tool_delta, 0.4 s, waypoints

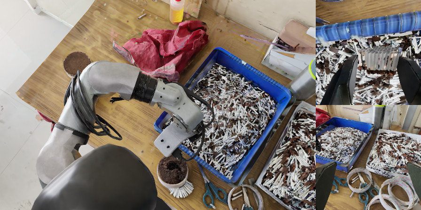R 205 538 -102, 29 26 92, 95 1 -30, 82. L 67 702 184, 8 99 7, -67 0 74, 45. Camera 756, -2 94 34, 100 2 0

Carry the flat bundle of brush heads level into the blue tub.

R500500500500500500500 L499500503500499500489
